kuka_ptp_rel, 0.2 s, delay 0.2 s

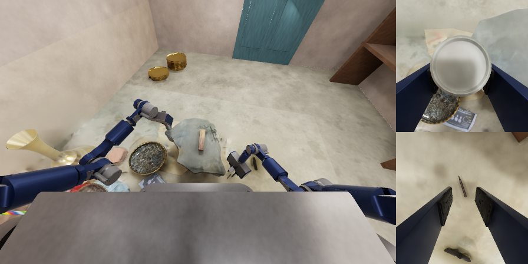R joints -73 82 70 -52 23 70 -110, 424 -247 64, -8 12 -99, 89 46 -2, 36. L joints -122 -96 121 -66 -9 71 -14, 682 200 303, 40 -20 -90, -32 -95 7, 44. Torso joints 55. Base. Camera 120 -1 973, 59 -1 -81, 0 -100 1

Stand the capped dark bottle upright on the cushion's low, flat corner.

R: GRIP(36.2)
L: PTP_REL {A1 -1.84, A2 -1.46, A3 0.20, A4 4.18, A5 0.00, A6 -1.90, A7 0.00}
L: GRIP(0.0)
